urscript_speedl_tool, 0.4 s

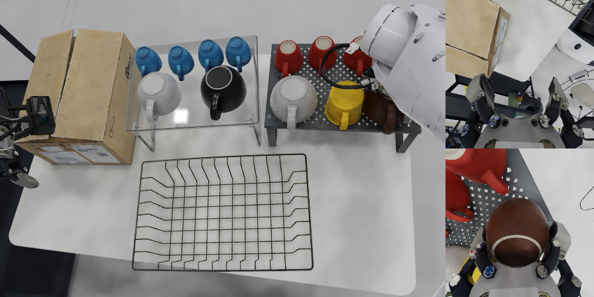R 216 733 381, 14 98 15, 74 0 -67, 106. L -501 623 257, 8 100 4, 36 0 -93, 106. Camera 887, -17 91 37, 98 18 0

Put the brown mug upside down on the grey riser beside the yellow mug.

speedl(in_tool([0.003, 0.001, 0.001, 0.00, 0.00, -0.01]), a=5) # right
rq_move(0) # right
speedl(in_tool([0.000, 0.000, 0.000, 0.00, 0.00, 0.00]), a=5) # left
rq_move(0) # left
